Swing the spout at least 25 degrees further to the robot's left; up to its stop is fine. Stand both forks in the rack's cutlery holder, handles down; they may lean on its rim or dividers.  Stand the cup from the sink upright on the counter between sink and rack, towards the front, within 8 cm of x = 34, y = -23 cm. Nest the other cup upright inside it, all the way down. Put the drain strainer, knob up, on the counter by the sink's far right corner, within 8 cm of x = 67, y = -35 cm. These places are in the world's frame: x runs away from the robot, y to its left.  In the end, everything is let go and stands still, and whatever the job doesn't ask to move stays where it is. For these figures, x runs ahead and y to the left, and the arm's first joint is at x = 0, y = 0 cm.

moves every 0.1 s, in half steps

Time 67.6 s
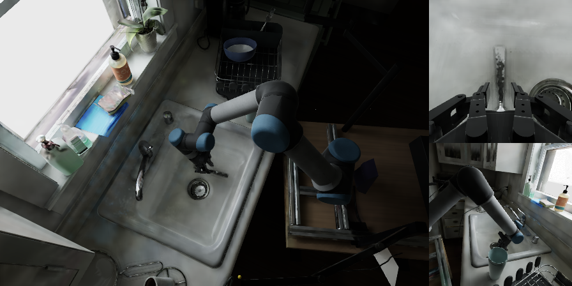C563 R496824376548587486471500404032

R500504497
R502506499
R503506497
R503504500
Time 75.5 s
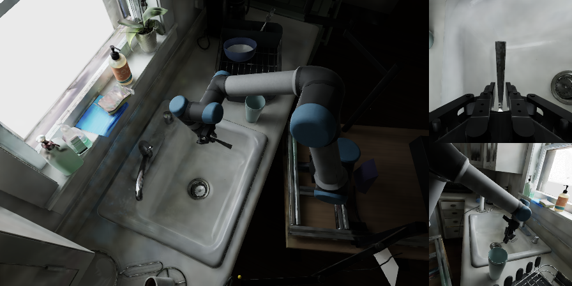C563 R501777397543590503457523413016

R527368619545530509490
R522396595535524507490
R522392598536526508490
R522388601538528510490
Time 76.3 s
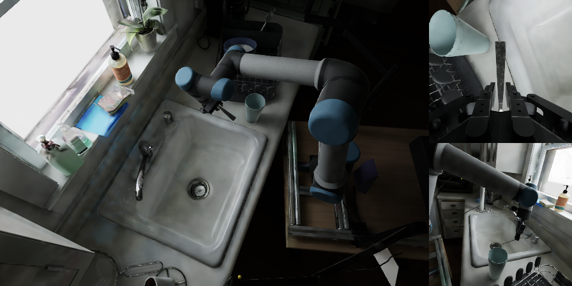C563 R506750421540589523437545437016

R523386602538528510490
R525374611543532510490
R529364621546534513490
R522392595538528510490
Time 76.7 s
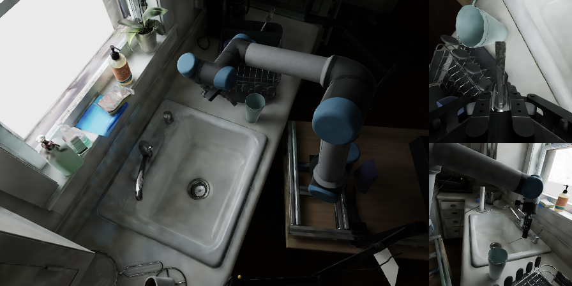C563 R509736434540586533428551453016

R525388598538528510490
R524384601539530511490
R520408581531524508490
R514432559522518507490
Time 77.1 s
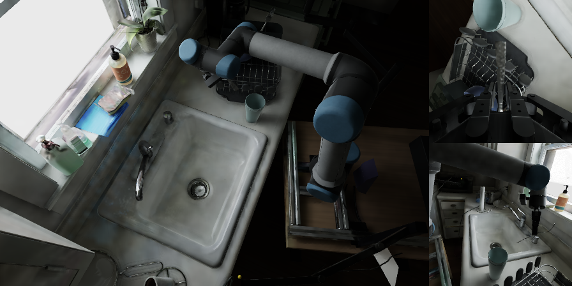C563 R512724445541582541422554470016

R510458536514510504490
R506476519507506502490
R504486510
R501490507
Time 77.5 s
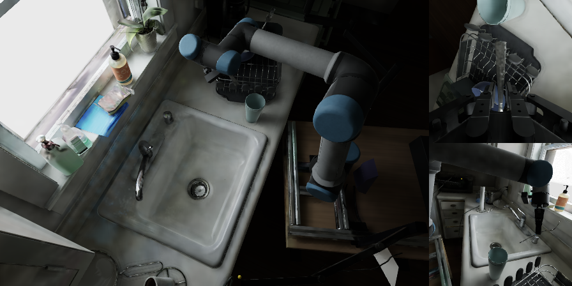C563 R513721447541580543420555474016

R501492504
R500496503
hold
hold
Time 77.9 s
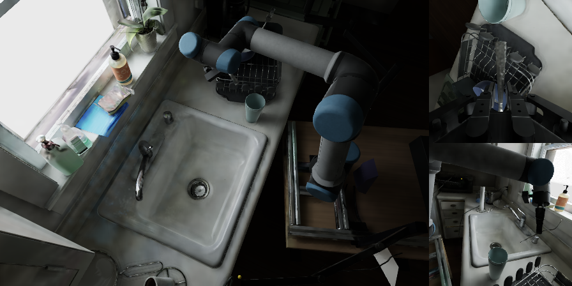C563 R513719448541580543420555475016

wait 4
R497504524505504503490
R490504591524516509490
R488504686550536515490
R496504790579558524490
R500502755571552520490
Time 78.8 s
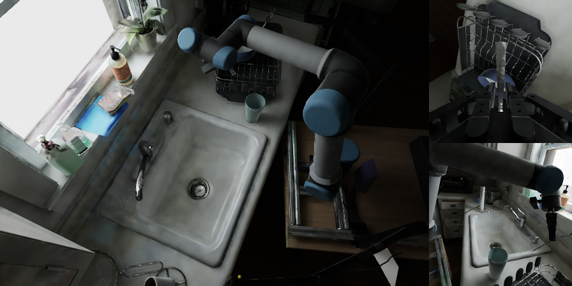C563 R511720466543574551415553494016

R527500811589566526490
R530500732567550519490
R562502775586562523490
R554502708565548517490
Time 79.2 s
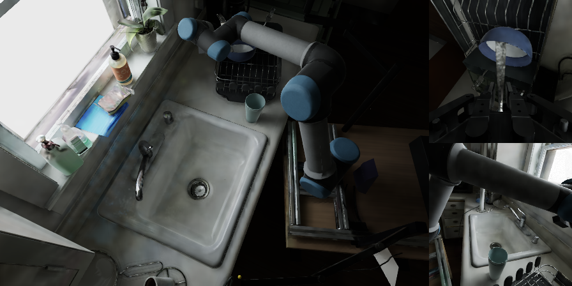C563 R515720499550560562414540531016

R589504741584558520490
R618506745592564520490
R603506694575552516490
R613508675574552515490
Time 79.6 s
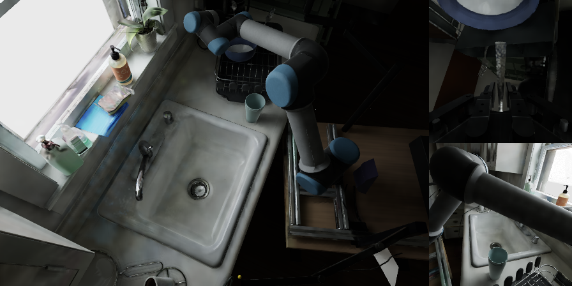C563 R526720526562542566422518561016

R595510630557540511490
R569508588541528507490
R545508554525518505490
R524506530515510502490
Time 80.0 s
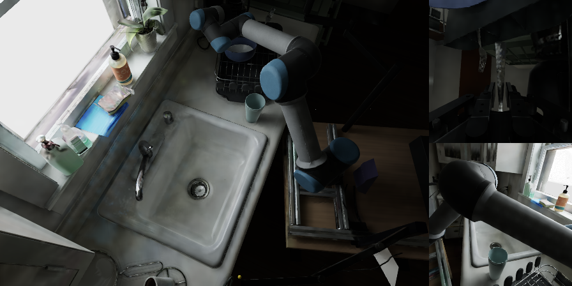C563 R535721538569532565431502572016

R513504515507504502490
R505504509
R504504505
R501504502
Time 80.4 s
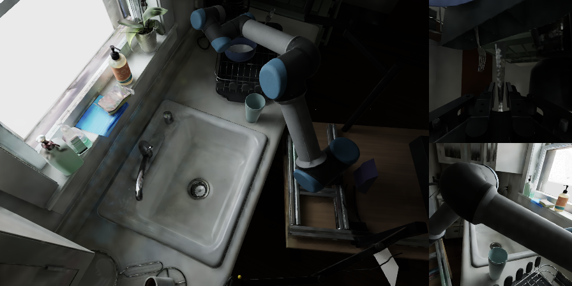C563 R536721540570531565432500573016

hold
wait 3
R501512502496500501490
R504524505491500505490
R507534508488502508490
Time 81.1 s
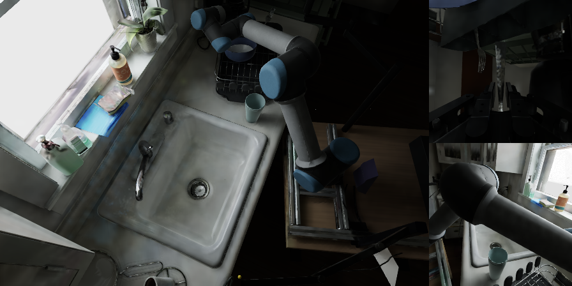C563 R536722540569532564432501573016

R509542511487502509490
R511544512485502510490
R511542512485502510490
R511542512485500510490
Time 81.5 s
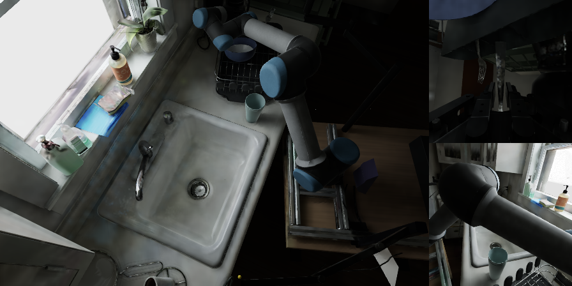C563 R537728541569539562432503574016

R511542512485500510490
R511544512484500512490
R511546512484500512490
R511546512484502512490
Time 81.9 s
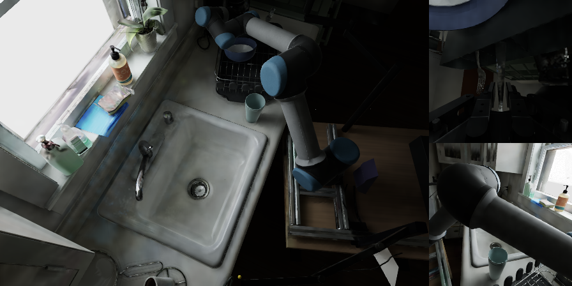C563 R539733543567546559432505573016

R511542512485502510490
R511542512485502510490
R511542512485502510490
R511544512484500512490
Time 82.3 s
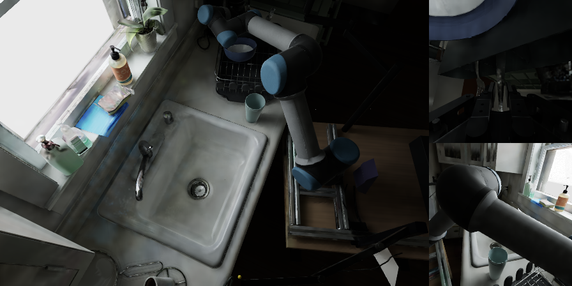C563 R540739544565552555433507574016

R511544512484500512490
R511546512484500512490
R511542512485502510490
R509534511488502508490
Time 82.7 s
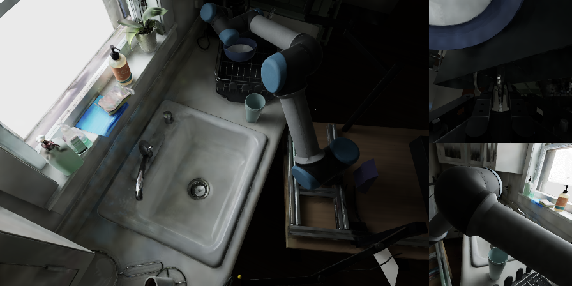C563 R541744545563559551432509573016

R508528509492502507490
R505518506495500504516
R503510503497500503516
R500504503498500501516
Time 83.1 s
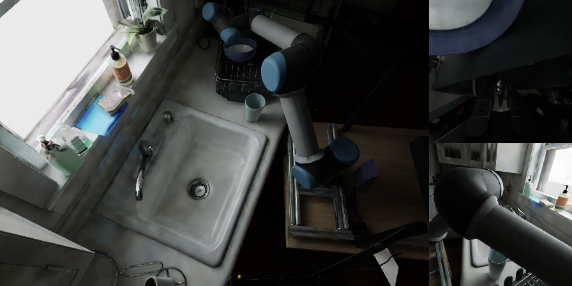C563 R542747546562561549432509573016

R500502500500500500516
R500502500500500500516
hold
hold
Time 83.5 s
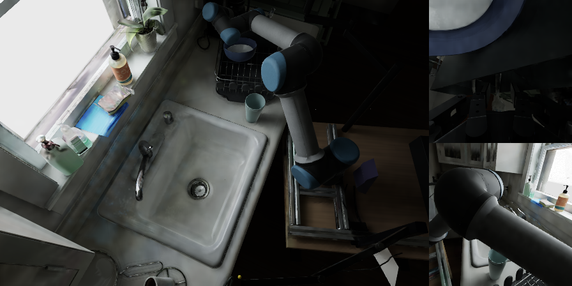C563 R542747546562561549432509573031

hold
hold
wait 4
R480474483
R460448469
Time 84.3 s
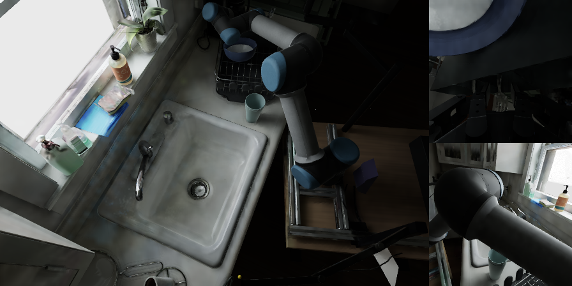C563 R542747546562561549432510573032

R453414459500500500494
R452384454501500502494
R464398465501500502494
R476420476
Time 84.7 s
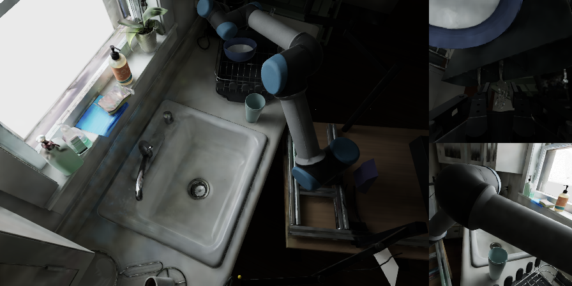C563 R537738541562562549433510573027

R485446486
R491464492
R493474495
R496480495
